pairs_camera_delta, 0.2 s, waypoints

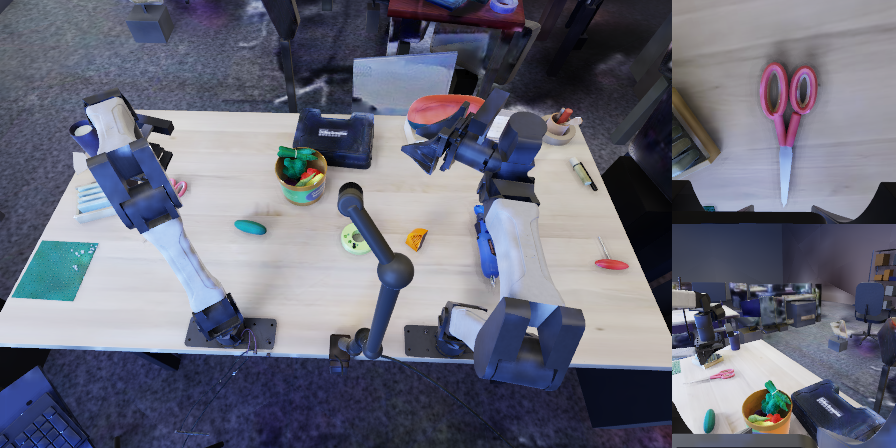R 155 -163 732, -81 -49 31, 59 -68 45, 56. L -471 -75 911, -9 47 88, 98 21 -1, 50. Camera 842, 0 -53 -85

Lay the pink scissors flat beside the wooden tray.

R: position x=+0 y=+0 z=+0 grip=+1 | L: position x=+4 y=-7 z=-13 rotation rx=+1.4 ry=+0.0 rz=+0.1 grip=-1
